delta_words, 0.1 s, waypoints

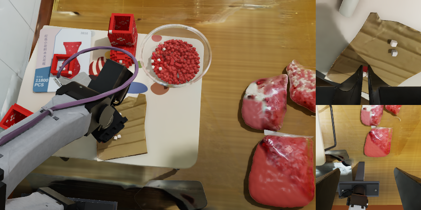R 287 413 200, 4 88 47, 100 -1 -7, 87. L -146 718 169, -17 97 19, 77 0 64, 7. Camera 737, -4 95 31, 100 4 0

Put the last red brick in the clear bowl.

R right 0 tipaway 0 open 1 L right 13 up 43 away 19 tipaway 1 cw 1 close 6
